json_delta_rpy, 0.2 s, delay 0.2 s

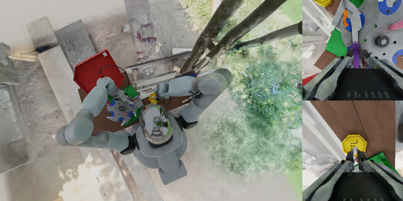R 252 -106 490, 8 14 -99, -87 49 0, 11. L 331 156 551, -13 -10 -99, -66 75 1, 19. Camera 51 23 1626, 17 -7 -98, -37 -93 0

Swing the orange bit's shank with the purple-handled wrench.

{"right": {"grip": 0.00}, "left": {"position": {"x": 3.3, "y": -4.6, "z": 0.0}, "rotation": {"roll": -0.1, "pitch": 0.3, "yaw": -3.9}, "grip": 0.00}}
